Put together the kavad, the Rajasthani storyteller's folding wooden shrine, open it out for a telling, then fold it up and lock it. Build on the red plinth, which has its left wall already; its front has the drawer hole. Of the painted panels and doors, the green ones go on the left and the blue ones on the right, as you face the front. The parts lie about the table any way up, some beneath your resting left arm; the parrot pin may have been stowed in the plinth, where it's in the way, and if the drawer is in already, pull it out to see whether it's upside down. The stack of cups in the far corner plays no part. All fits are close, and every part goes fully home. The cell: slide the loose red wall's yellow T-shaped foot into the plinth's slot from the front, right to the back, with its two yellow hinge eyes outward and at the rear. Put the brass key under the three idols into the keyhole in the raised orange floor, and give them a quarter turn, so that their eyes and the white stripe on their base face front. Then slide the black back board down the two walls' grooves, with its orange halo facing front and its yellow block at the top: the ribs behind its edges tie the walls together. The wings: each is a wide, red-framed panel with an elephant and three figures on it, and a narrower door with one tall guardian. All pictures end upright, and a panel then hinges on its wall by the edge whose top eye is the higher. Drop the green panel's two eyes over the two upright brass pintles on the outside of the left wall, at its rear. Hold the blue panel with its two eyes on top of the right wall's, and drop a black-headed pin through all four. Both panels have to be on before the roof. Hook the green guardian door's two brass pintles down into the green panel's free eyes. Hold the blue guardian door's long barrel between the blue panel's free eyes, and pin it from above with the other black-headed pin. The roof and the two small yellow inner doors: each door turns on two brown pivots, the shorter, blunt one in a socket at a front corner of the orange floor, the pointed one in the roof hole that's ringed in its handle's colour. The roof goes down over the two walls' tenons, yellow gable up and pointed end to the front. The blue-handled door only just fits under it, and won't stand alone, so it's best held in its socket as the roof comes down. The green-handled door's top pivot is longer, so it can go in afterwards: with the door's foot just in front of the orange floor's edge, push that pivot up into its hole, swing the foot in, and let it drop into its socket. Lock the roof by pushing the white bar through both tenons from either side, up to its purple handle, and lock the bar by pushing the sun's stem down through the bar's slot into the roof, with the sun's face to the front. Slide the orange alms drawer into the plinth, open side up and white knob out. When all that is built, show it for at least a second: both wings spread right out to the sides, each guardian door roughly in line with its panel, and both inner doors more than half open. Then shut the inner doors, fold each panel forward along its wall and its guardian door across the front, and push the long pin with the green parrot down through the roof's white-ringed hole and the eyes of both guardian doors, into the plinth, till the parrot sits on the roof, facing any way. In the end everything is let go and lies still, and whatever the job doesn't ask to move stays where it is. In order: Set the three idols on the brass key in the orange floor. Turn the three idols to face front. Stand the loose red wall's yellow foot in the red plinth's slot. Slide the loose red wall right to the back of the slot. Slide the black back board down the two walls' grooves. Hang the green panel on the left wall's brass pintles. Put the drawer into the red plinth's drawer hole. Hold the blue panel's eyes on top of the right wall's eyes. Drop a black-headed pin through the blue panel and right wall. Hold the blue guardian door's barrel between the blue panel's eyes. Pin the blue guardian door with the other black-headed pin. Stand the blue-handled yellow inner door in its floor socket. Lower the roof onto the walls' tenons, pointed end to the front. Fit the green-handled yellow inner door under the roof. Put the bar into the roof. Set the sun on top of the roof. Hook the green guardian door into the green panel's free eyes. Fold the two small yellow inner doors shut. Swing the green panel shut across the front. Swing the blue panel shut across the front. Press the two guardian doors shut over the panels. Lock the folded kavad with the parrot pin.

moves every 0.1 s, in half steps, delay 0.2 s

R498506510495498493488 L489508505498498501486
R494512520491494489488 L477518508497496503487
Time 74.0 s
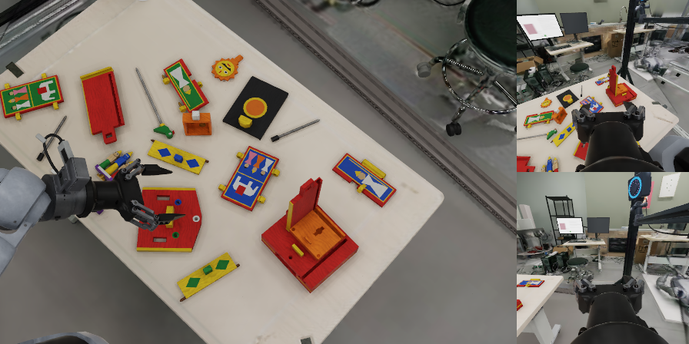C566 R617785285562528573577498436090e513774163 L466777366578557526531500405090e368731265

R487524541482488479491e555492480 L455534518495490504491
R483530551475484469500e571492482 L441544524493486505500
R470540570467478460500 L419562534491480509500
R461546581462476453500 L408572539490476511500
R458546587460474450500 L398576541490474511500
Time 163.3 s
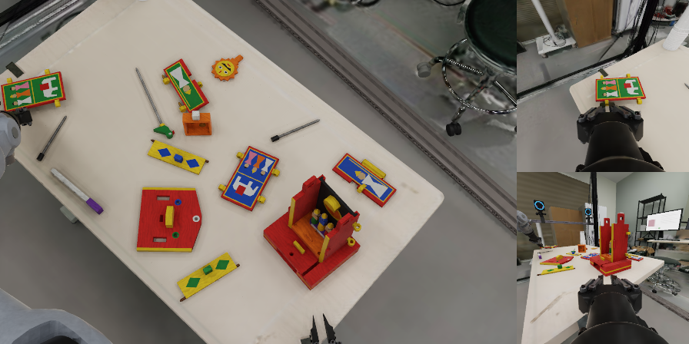C566 R531827321486520597599499514020e543771167 L366826440487576564598499521010e375718317

L612470476512554508491
L613472474515554509491
L616474470517554510491
L611474468520552511491
L612476466523552512491
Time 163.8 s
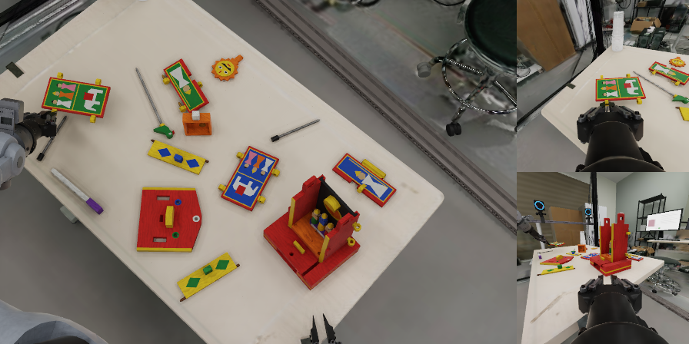C566 R531827321486520597599499514020e543771167 L392818434513567573596509475010e370708313

L612476466524550514491
L612478461526548515491
L613476463528548514491
L609478460529548516491
L607476461531546517491
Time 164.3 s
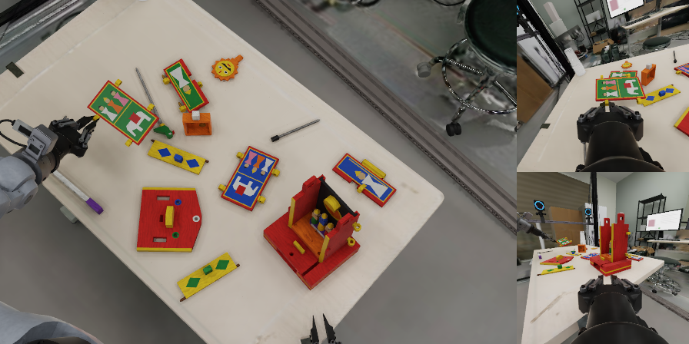C566 R531827321486520597599499514020e543771167 L418812425539552576574531440010e370704314

L607476459533544516491
L606474457535544515491
L607472459537542514491e509516509
L607472461537542514491e507522506
L605468465538540512491
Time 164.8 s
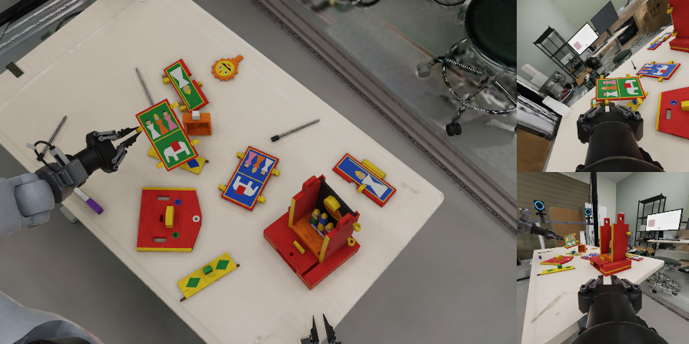C566 R531827321486520597599499514020e543771167 L444806415562537569538562432010e373703319

L605466466540538511491
L605466466542538510491
L605464466543538507491
L602464472544536505491
L601466475545536502491
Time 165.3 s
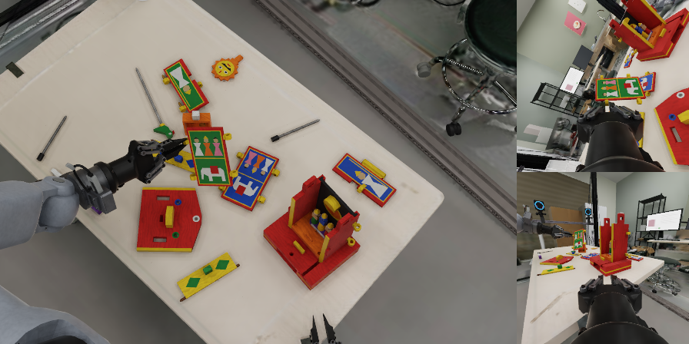C566 R531827321486520597599499514020e543771167 L470799405582522553507587452010e376711321

L605466480543536498491
L605466484542534497491e538564516
L603468489539530494491e548564520
L600474493534526492491
L583486500523518492491
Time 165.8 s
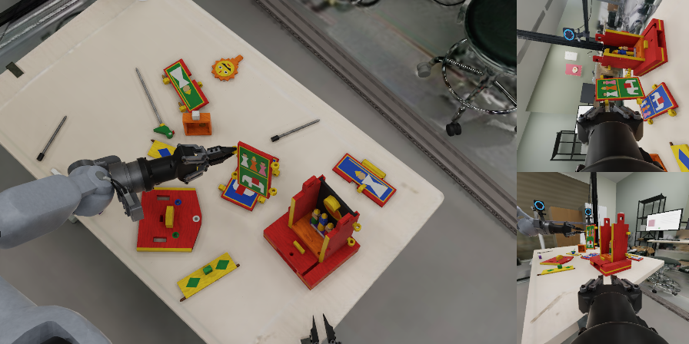C566 R531827321486520597599499514020e543771167 L496793397595507529496599488010e383726322

L569492509515510494491
L549498511507504497491
L535500509e524512515
L516500506e513498514
L506496504
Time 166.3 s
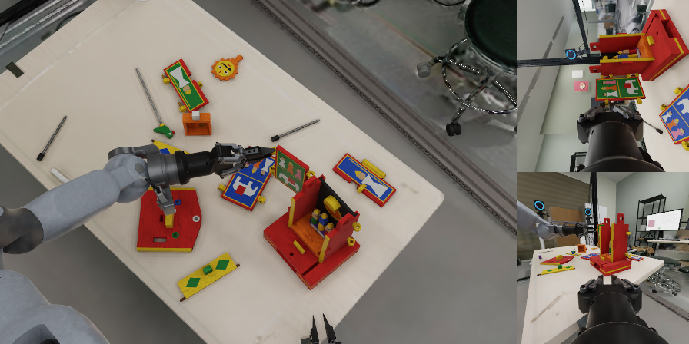C566 R531827321486520597599499514020e543771167 L512793397598501520499600500010e393738325

L502494504
L502494504
L502494504
L502492504
L502492504
L502494504
L502494504
L502492504
L499494503
L499494503
L502494504
L502492504
L502492504
L500496504
L500496504
L500498504
L502500504
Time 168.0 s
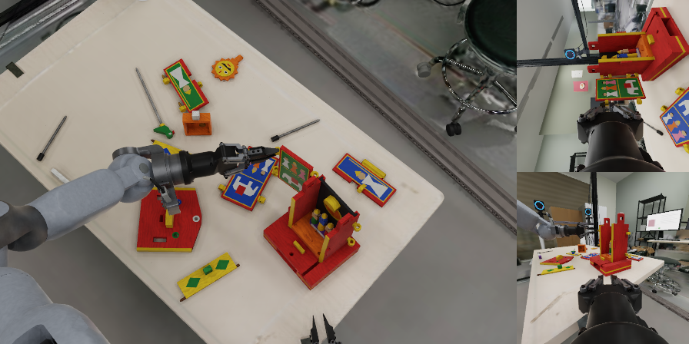C566 R531827321486520597599499514020e543771167 L512793397598501520499600500010e394738326

L501500502
L499500503
L500498504
L502498505e506490513
L503498503e504488514
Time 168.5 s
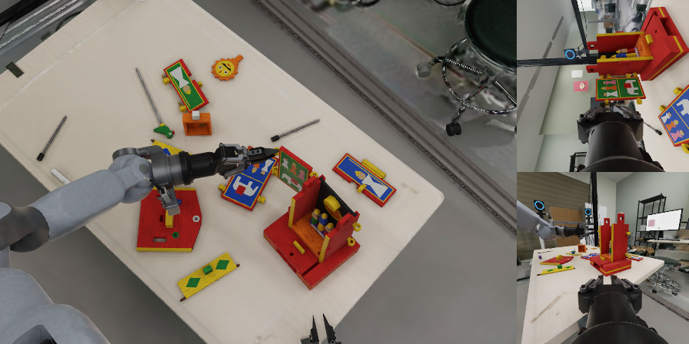C566 R531827321486520597599499514020e543771167 L512794397598501520499600500010e394738326

L503496501
L500496500
L500496500
L498496501
L497496503
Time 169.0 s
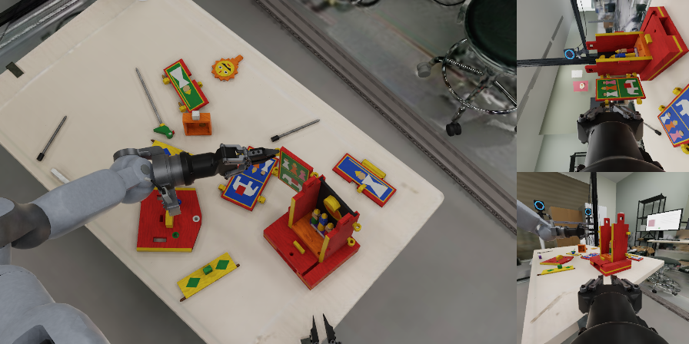C566 R531827321486520597599499514020e543771167 L512795397598501520499600500010e395737327

L499500503
L501502502
Le504494509
Le504492509
hold
hold
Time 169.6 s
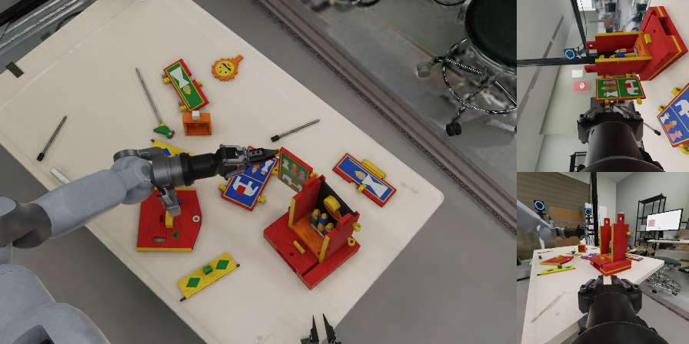C566 R531827321486520597599499514020e543771167 L512795397598500520500600500010e395737328

hold
L501500502502498499491
L501504502
L503506503502504499491
L505504507502508499491
L506504508500510500491
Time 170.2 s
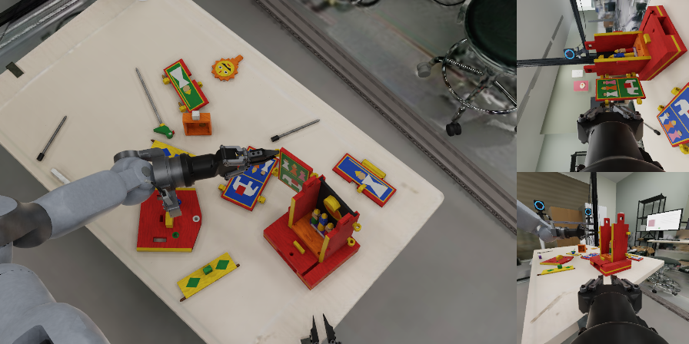C566 R531827321486520597599499514020e543771167 L512796397598500520500600501010e397738328

L506508508498508501491
L506508508500508500491
L506504508500510500491e528498525
L506502508500510500491e529492526
L508504508501510502491
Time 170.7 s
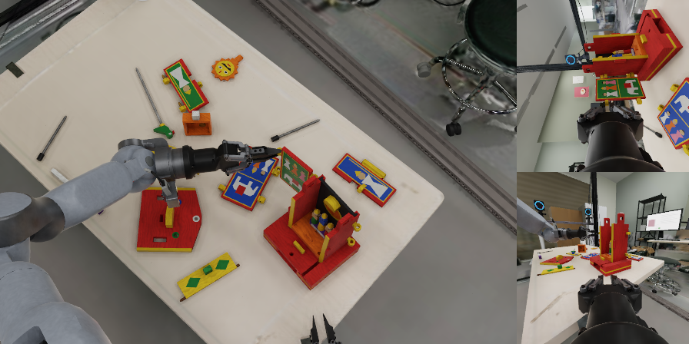C566 R531827321486520597599499514020e543771167 L514797399599500511500600500010e402740331

L504504505
L502502504
hold
hold
L501498502500498500514
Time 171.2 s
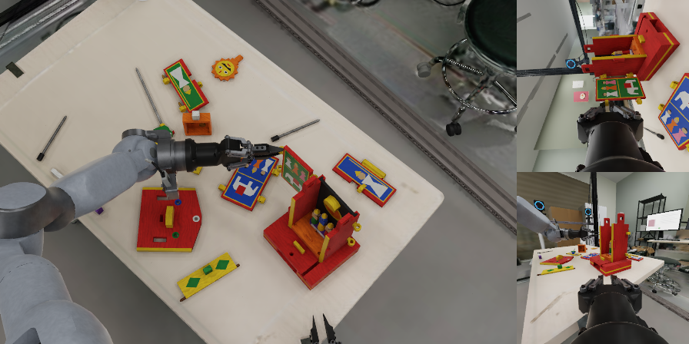C566 R531827321486520597599499514020e543771167 L514798400600500506500600500010e406739334

L501498502500500500514
L500498500499500498512
hold
hold
hold
hold
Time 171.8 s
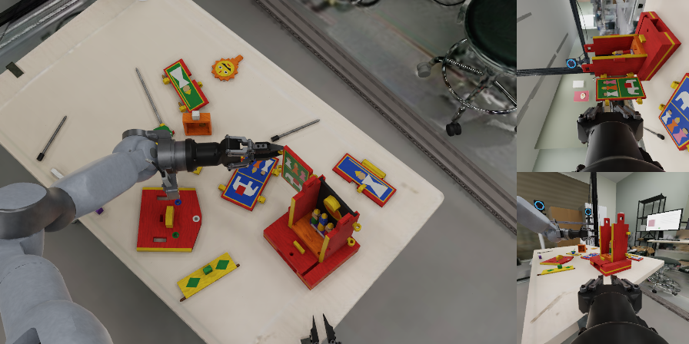C566 R531827321486520597599499514020e543771167 L515797400600500507500600500022e405739334

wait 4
L487500499
L471500498
L465504500502498505500
L468508501505496507500
L482512504510492513500e471458509
L490520507514486522500e465448509
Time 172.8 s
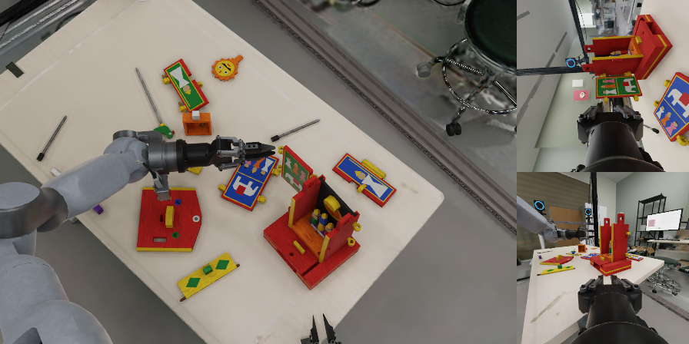C566 R531827321486520597599499514020e543771167 L508798400600502509498600502022e402736334

L495530504522484534500
L500536504526480539500
L501536508529476542500
L501538506532476543500
L497538503531476545500
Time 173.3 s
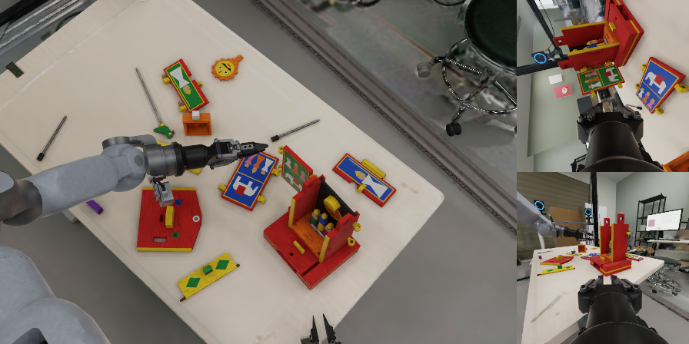C566 R531827321486520597599499514020e543771167 L505807407591527532465592520022e394725335

L492540506531476545500
L485532505529478542500
L478530505527476541500
L466518508524476540500
L460508504522476534500
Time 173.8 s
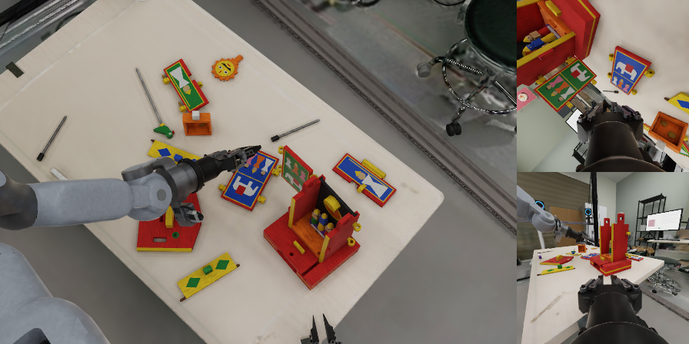C566 R531827321486520597599499514020e543771167 L498816412562546563426560529022e392720336

L446494511517476534500
L438488508513474534500
L427470517510474537500
L420466518504474540500
L430460525501478537508
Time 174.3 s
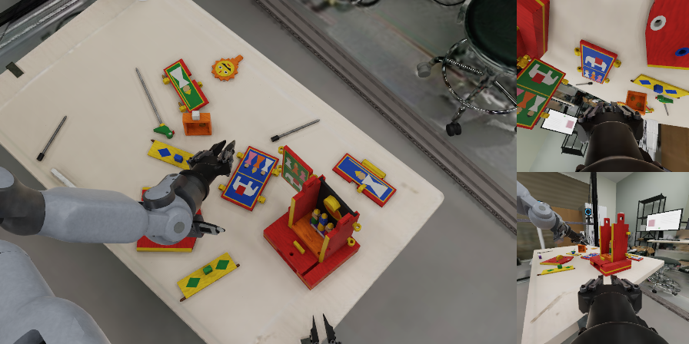C566 R531827321486520597599499514020e543771167 L481816416527551581405527514022e394719337

L444464523497482532508
L460474522497488523506
L474480525498492516500e504508500
L485496524500494509500e504516498
L495506524
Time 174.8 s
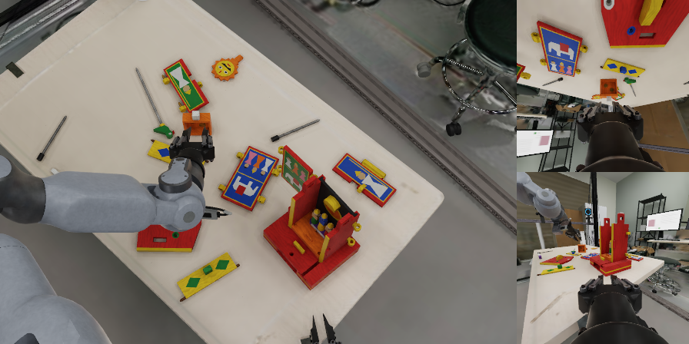C566 R531827321486520597599499514020e543771167 L466809421500557582400501499030e395716339

L499508513
L499502507
hold
hold
hold
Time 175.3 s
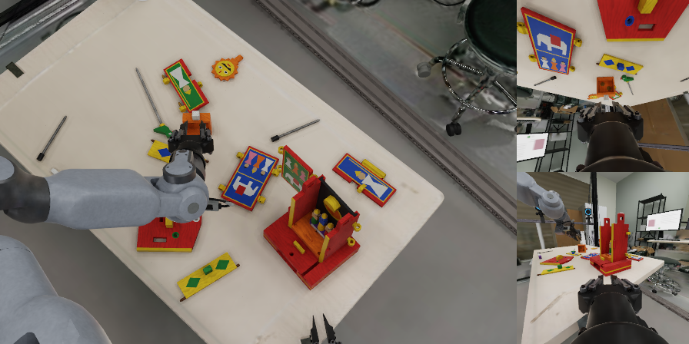C566 R531827321486520597599499514020e543771167 L466810424498556583400501498030e396719339

hold
L500506511
L501514522
L497518528501500502500
L497518528
L498518525
L497514523
L497510517
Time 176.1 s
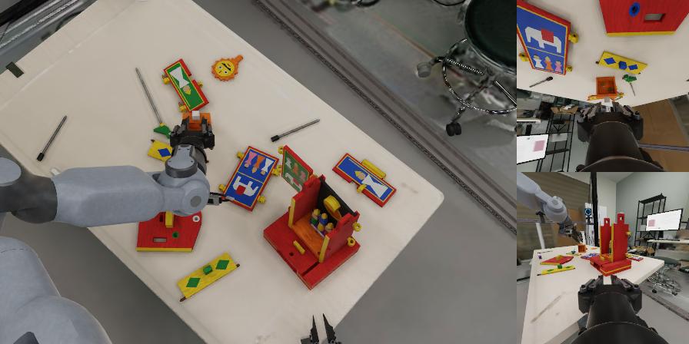C566 R531827321486520597599499514020e543771167 L466814430498556583400500498030e397722339

L497506512
L500504504
hold
L500500500500502500469
L500500500500502500469
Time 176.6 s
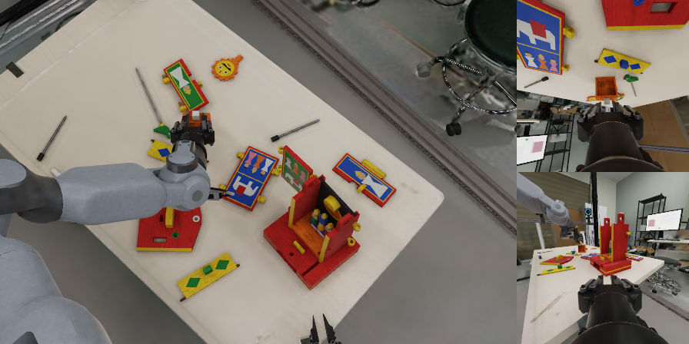C566 R531827321486520597599499514020e543771167 L466816432498556583400500498030e399724339

L496500502498500501480
L498500501498500501485
L498500501500500500485
L498500501500500500485
hold
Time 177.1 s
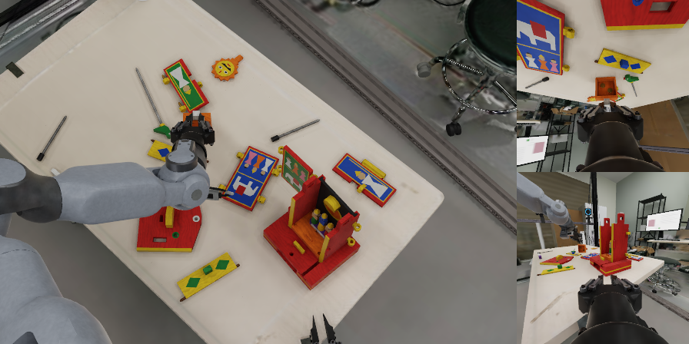C566 R531827321486520597599499514020e543771167 L466816433499557582400500499016e398723339

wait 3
L497484499
L497472499
L505464502503500497490
L510464502506500493490
L513474501512504482490
L518482501516506473490
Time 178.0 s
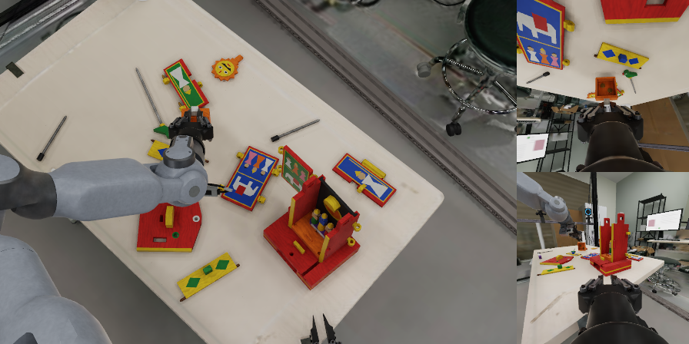C566 R531827321486520597599499514020e543771167 L466810433500555583400502499016e396720339

L515496489514506463490
L521500484512508453490
L517504475505510452490
L515506469498508451490
L513502461490508448490e466504467
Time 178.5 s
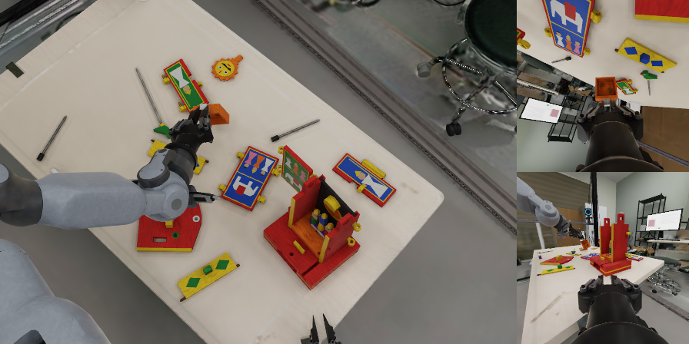C566 R531827321486520597599499514020e543771167 L472807431521542588406534507016e392718336

L515504454485508446490e462508460
L513506442476508445490
L516506434469508446490
L517504429462506449490
L518506422457506451490
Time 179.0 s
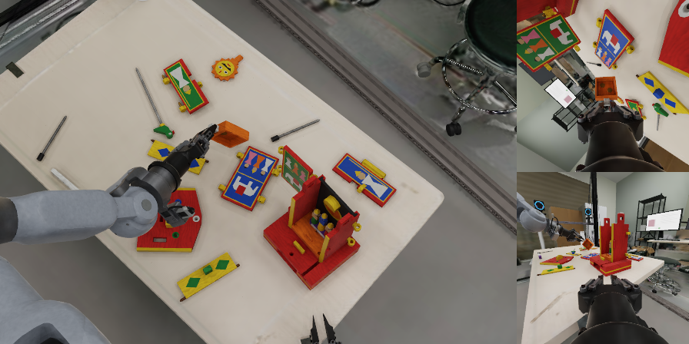C566 R531827321486520597599499514020e543771167 L478809417550537578439579502016e384716329

L520502417452504456490
L516506412446502458490
L519504409445502461490
L516506408443500466490
L517506405439496472490
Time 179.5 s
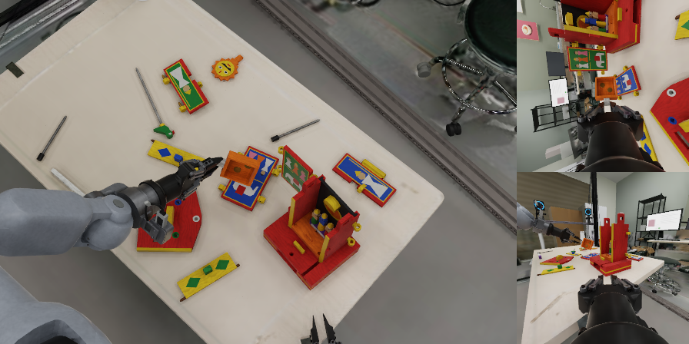C566 R531827321486520597599499514020e543771167 L482811398567543560472590467016e381708328

L518506402438494475490
L519508395436492480490
L514512393436490485490e589420581
L519512389436488489490
L511518386434486494490
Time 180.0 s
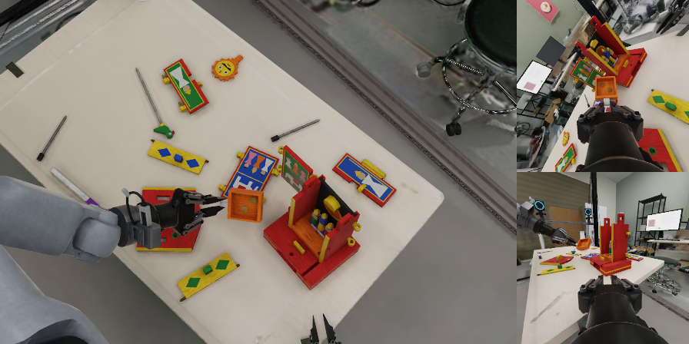C566 R531827321486520597599499514020e543771167 L486812372576553536499557418016e388693338

L511514388437480497490
L515512395441476500490e505490502
L518512398447470504490e484508489
L519512409455466507490
L525512419464464507490
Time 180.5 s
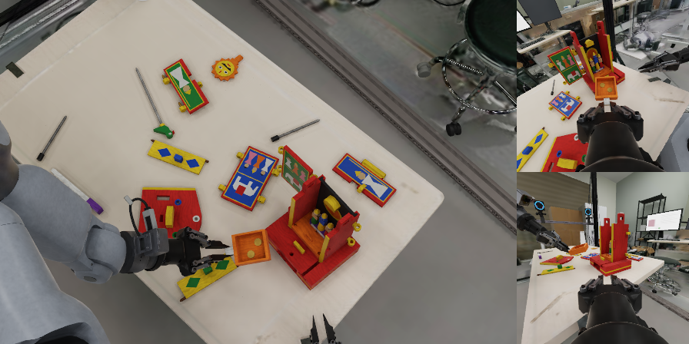C566 R531827321486520597599499514020e543771167 L488818347570569520521507402016e395688342

L525514434472462510490
L527510462484462509490e395646367
L539504478494466507490
L537516490502470510490
L538524496507474510490
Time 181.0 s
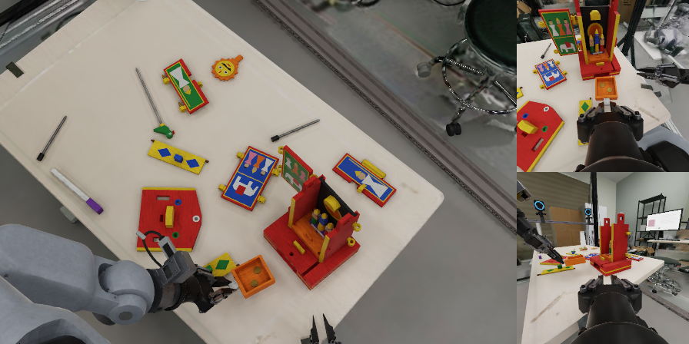C566 R531827321486520597599499514020e543771167 L491823334553580526552494415016e378712322

L541526508507484506490
L539532518503492503490
L526528524
L521522517
L510512509e513508514
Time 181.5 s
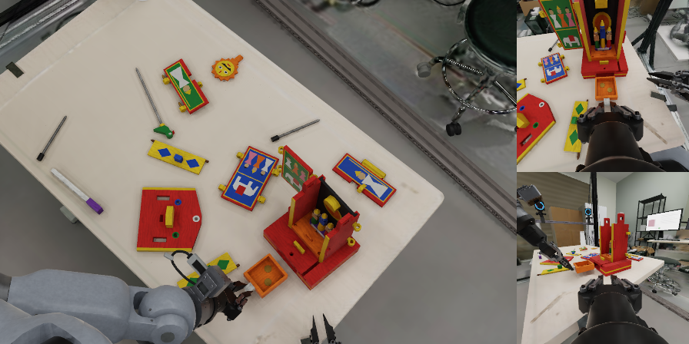C566 R531827321486520597599499514020e543771167 L499831336544582536563500422016e380736310

L505504502e506498515
hold
hold
hold
hold
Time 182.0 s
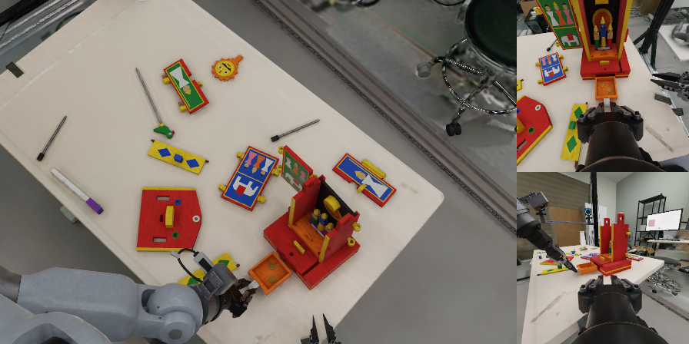C566 R531827321486520597599499514020e543771167 L500832337544582536563500422016e383738311

L509500505
L515500509
L512498508
L507498506
L505496502e509494520
L506494504e509490525
L507496501
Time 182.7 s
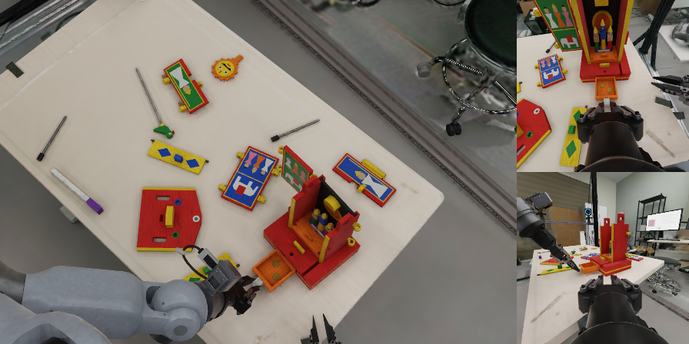C566 R531827321486520597599499514020e543771167 L502832339544582536563500423016e384739312

L508498499
L507500501
L504500505
L501498506e505490517
L501494506e505486522
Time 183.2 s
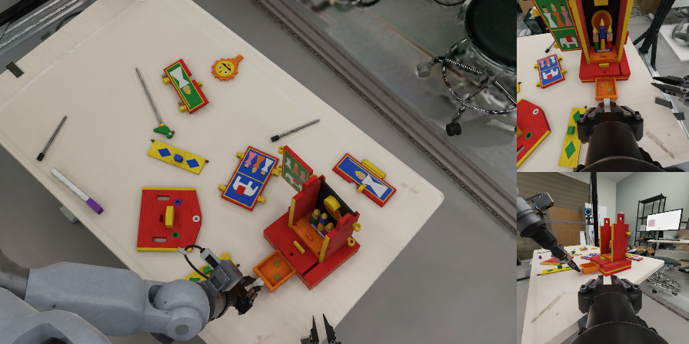C566 R531827321486520597599499514020e543771167 L502832339544582536563500422016e385738315

L502492505
L505490502
L508492503
L511494506
L513496510
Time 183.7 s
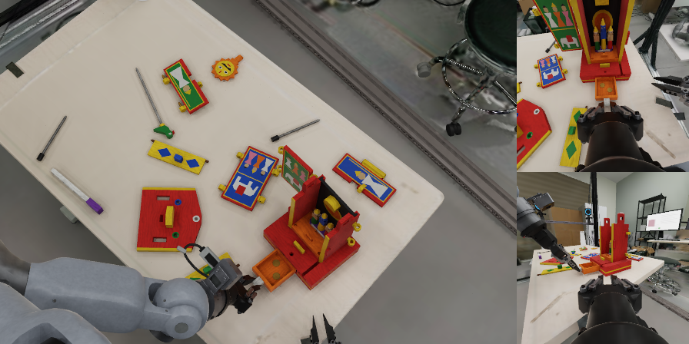C566 R531827321486520597599499514020e543771167 L502832339543583536563501422016e386737317

L513498510
L510498509e509500511
L507496506e508498512
L503496503
L503496503
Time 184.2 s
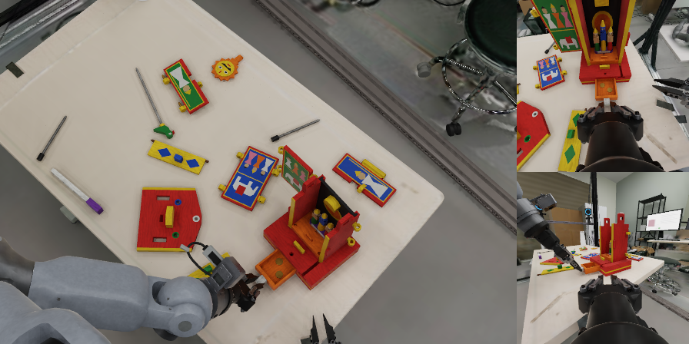C566 R531827321486520597599499514020e543771167 L504832340544583536563500422016e387738318

L503496503
L503496503
L503496501
L503496501
L503496501
L503496501
L503496501
L503498501
L503498501
L507498506
L510498509
L510498509
L510500507
L510502507
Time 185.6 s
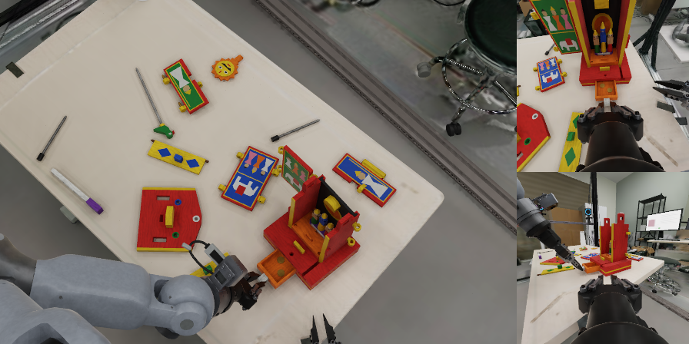C566 R531827321486520597599499514020e543771167 L505832341544582536563501422016e388738319

L510502507e510500513
L505502507e508496512
L503500503
hold
hold
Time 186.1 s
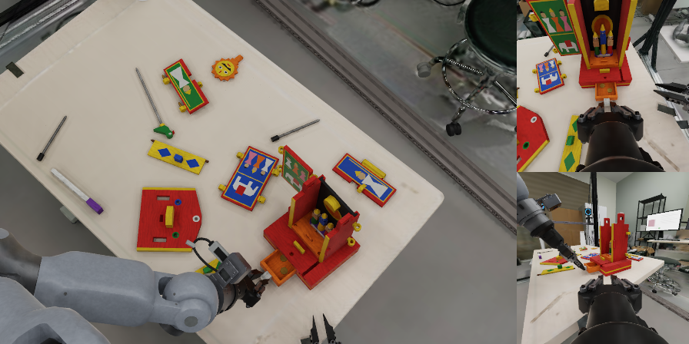C566 R531827321486520597599499514020e543771167 L506832342544582536563501422016e389738320

L508502508
L512502512
L515500513501500497490
L508500508
L508500508
L510500509
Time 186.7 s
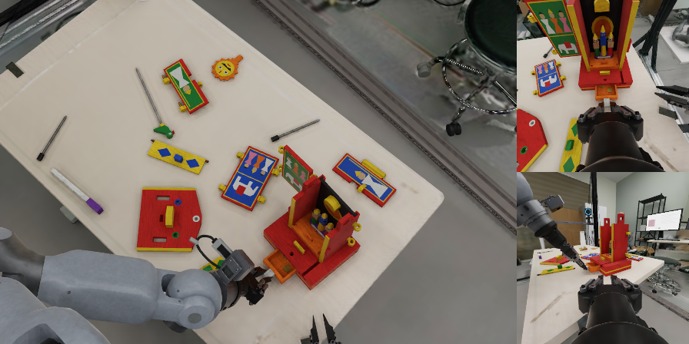C566 R531827321486520597599499514020e543771167 L508832344544582536563500422016e390739321

L511500510e510498513
L511500510501500497490e509496516
L508500508
L504500505
hold
